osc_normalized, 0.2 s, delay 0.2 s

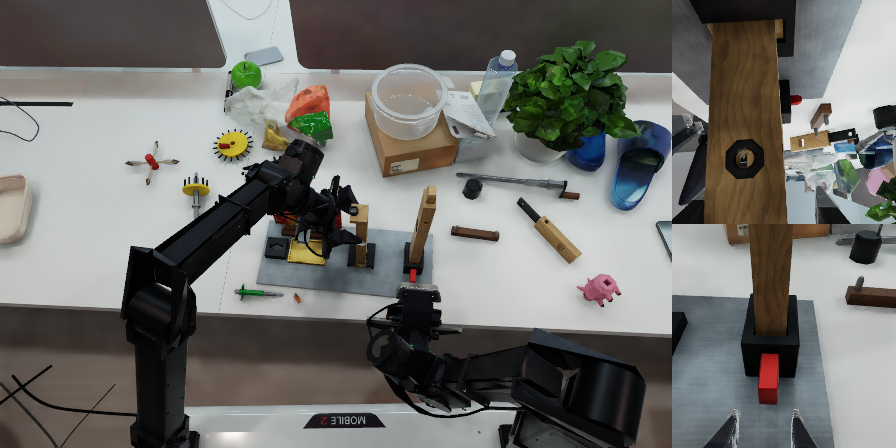R 263 -135 48, 92 -13 -37, -14 -99 1, 25. L 372 -36 122, -7 -72 -69, 99 -13 3, 50. Camera -20 -14 863, 48 3 -88, -2 -100 -4

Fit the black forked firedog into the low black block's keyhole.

[0.000, 0.000, 0.000, 0.000, 0.000, 0.000, 0.40, 0.007, 0.102, 0.101, 0.002, 0.005, -0.002, -0.13]
